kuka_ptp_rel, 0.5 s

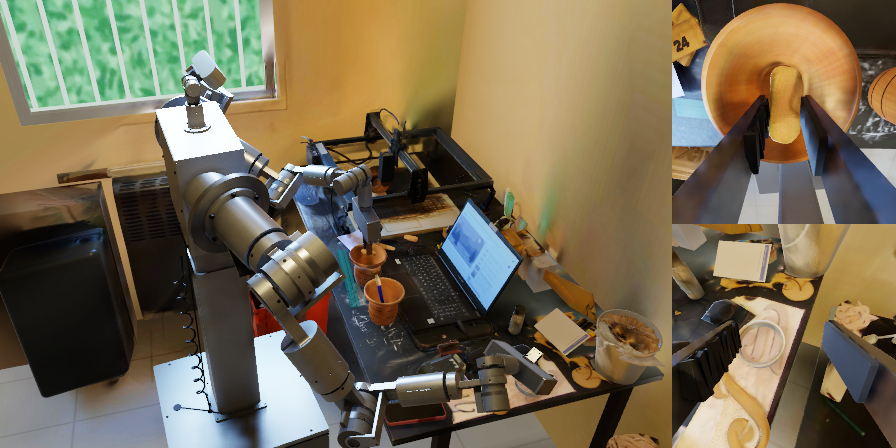R joints 110 -58 -47 -80 38 76 -45, 647 -652 144, 76 20 -62, 25 -97 0, 60. L joints 33 110 -39 -52 -27 107 -63, 451 10 141, 7 -2 -100, -10 -99 1, 22. Camera -259 -1455 1356, 31 77 -56, 93 -37 0

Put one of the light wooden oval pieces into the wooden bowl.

R: GRIP(59.9)
L: PTP_REL {A1 2.50, A2 -2.53, A3 6.10, A4 2.78, A5 -3.28, A6 -7.51, A7 -0.96}
L: GRIP(21.2)
